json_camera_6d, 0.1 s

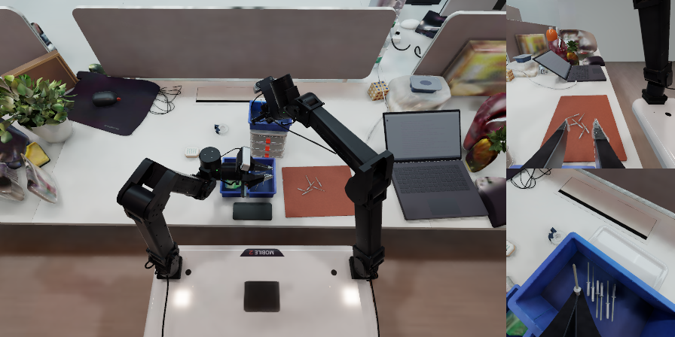R 41 -193 935, -38 -15 91, 84 -47 27, 2. L 48 14 869, 100 1 1, -1 86 -51, 22. Camera 937, 0 -49 -87
{"right": {"position": [0.041, -0.193, 0.935], "rotation": [-0.390, -0.870, -0.302, 0.838, -0.471, 0.274], "gripper": 0.002}, "left": {"position": [0.048, 0.014, 0.869], "rotation": [0.013, -0.507, -0.862, -0.006, 0.862, -0.507], "gripper": 0.022}}

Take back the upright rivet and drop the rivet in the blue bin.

{"right": {"position": [0.042, -0.194, 0.935], "rotation": [-0.384, -0.870, -0.308, 0.843, -0.467, 0.267], "gripper": 0.000}, "left": {"position": [0.048, 0.014, 0.869], "rotation": [0.013, -0.507, -0.862, -0.006, 0.862, -0.507], "gripper": 0.022}}
